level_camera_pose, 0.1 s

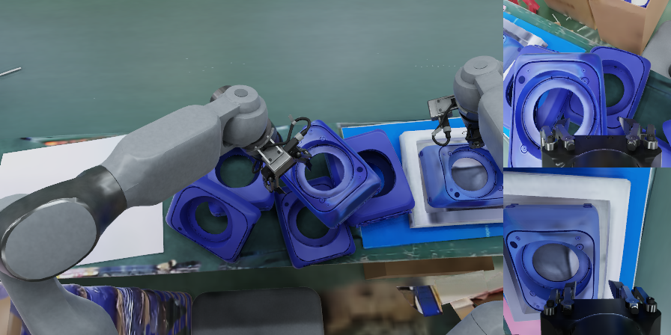R 550 919 386, 42 91 2, -6 1 100, 49. L 104 877 259, 42 90 -13, -74 26 -62, 74. Camera 1045, 0 95 32, 100 0 0
R638730347542591502494501600049 L526719315542590487426526438074

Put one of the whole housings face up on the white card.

L529726314542590487426526438074
